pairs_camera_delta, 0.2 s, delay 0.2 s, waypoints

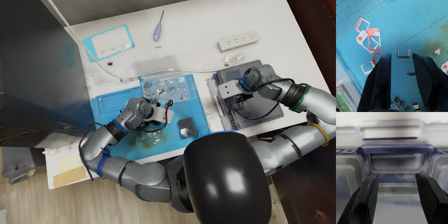R 251 -62 659, -8 25 97, -26 -94 22, 42. L -31 33 698, 40 31 86, -27 94 -21, 23. Camera 709, 0 -21 -98

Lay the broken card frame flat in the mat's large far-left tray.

R: position x=+0 y=+0 z=+0 rotation rx=+0.1 ry=+0.0 rz=+0.1 grip=-1 | L: position x=+0 y=+5 z=+11 rotation rx=+0.1 ry=-0.1 rz=+0.7 grip=+1
